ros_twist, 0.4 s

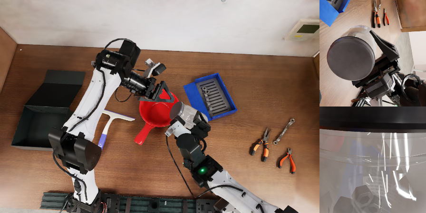R 317 -116 161, 92 -6 -38, 29 -54 79, 80. L 348 -4 273, -18 -81 -56, -35 -48 80, 94. Camera 59 0 901, 38 1 -92, 5 -100 1

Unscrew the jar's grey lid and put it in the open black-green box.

right_twist: {linear: {x: 0.001, y: 0.001, z: 0.001}, angular: {x: -0.01, y: 0.00, z: 0.00}}
right_gripper: {position: 0.038}
left_twist: {linear: {x: 0.000, y: 0.001, z: -0.002}, angular: {x: 0.00, y: 0.01, z: 0.00}}
left_gripper: {position: 0.095}
